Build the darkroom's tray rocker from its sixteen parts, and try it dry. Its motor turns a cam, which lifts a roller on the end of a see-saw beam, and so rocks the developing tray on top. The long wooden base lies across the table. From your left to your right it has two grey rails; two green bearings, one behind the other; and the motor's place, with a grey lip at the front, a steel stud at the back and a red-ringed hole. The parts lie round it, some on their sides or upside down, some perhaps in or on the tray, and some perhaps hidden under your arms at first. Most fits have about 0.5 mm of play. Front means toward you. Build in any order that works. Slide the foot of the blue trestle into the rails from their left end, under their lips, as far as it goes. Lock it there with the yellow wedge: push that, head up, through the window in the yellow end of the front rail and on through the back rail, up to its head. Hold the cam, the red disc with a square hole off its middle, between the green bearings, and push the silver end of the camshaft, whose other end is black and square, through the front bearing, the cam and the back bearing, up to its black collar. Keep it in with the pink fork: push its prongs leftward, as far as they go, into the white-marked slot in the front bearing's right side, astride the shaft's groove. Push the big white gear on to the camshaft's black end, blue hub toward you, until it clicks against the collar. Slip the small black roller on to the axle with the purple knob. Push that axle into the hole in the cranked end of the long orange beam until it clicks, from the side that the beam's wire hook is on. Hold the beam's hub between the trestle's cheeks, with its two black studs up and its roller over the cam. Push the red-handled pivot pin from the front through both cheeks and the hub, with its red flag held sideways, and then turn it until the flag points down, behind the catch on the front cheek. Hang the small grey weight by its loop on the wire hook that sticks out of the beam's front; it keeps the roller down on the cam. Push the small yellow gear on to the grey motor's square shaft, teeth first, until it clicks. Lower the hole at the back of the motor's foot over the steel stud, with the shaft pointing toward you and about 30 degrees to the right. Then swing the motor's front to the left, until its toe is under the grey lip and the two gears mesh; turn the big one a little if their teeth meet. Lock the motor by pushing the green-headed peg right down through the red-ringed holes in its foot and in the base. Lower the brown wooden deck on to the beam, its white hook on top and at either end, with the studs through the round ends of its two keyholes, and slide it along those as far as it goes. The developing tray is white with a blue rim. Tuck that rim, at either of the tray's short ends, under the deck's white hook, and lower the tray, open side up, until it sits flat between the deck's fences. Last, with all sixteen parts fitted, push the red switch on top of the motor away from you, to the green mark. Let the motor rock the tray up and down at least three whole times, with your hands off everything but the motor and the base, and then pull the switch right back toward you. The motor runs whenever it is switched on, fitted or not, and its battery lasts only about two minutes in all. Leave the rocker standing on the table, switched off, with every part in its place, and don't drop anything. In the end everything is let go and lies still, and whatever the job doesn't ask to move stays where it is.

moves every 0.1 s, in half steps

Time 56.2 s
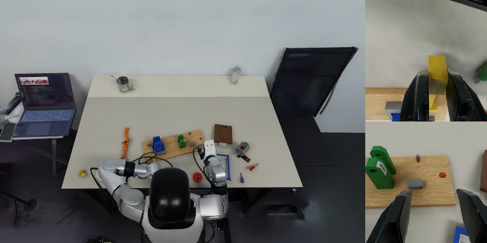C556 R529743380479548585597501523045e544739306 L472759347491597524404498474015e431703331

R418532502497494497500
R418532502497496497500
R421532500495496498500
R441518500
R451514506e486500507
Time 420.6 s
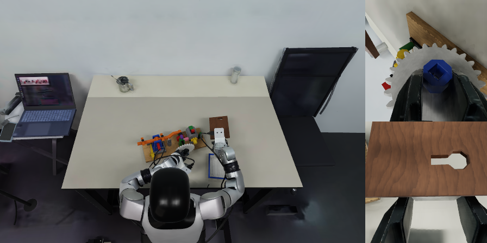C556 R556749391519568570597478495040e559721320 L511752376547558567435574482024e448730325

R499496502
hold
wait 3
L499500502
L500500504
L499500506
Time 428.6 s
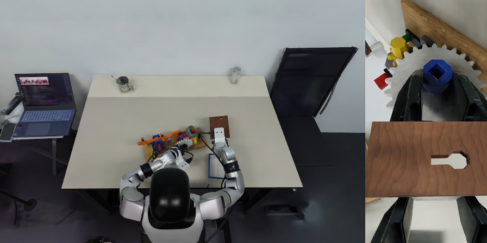C556 R556748392519568571597478494040e559720320 L509752383545561565433571480024e449727329

L488496512504494502490
L488496512504494502490
L489496510504494502490
L489496510504494502490
L489496510
L490496508
L490496507
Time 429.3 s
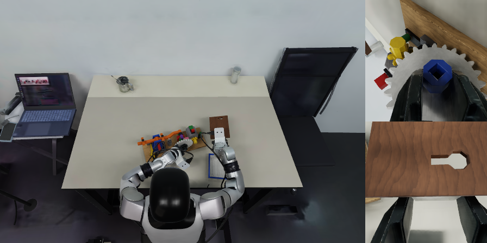C556 R556748392519568571597478494040e559720320 L509752383545561566432571481024e449727329

L490496507
L490496507
L492496507
L492496507
L492496507
L492496507
L492496507
L492496507
L491496511
L490496513
L489496515
L487496514
L488496512
L489496510
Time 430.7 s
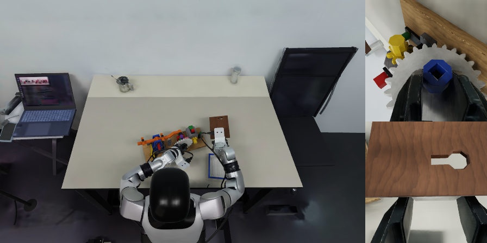C556 R556748392519568571597478494040e559720320 L509752384544560566432571481024e449727329

L489496510
L490496508
L490496508
L490496508
L490494508
L490496508
L491496509
L491496509
L490496508
L490496508
L490496507
L490496507
L491496511
L489496515
L488496517
L489496519
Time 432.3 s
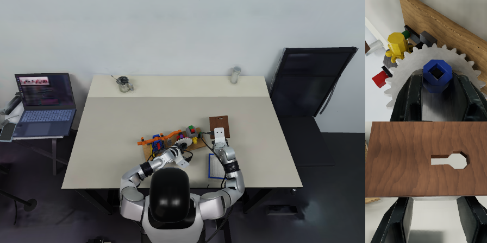C556 R556748392519568571597478494040e559720320 L508752385544560566432571481024e449726329

L489496515
L490496513
L491494509
L491496509
L492496507
L492496507
L492496507
L492494507
L492496507
L492496507
L492496507
L492496507
L492496507
L491496511
L489496515
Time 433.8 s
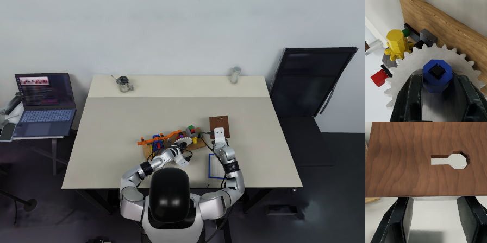C556 R556748392519568571597478494040e559720320 L508752386544560566432571481024e449726330

L488494517
L489494515
L487494514
L487494514
L487492514
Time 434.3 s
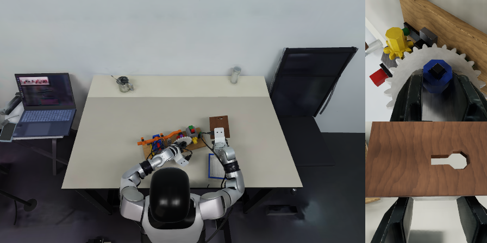C556 R556748392519568571597478494040e559720320 L508752387545561565432571481024e449726330

L490492513
L490492513503496497490
L490492513503494497490
L490492513503494497490
L490492513503494499490
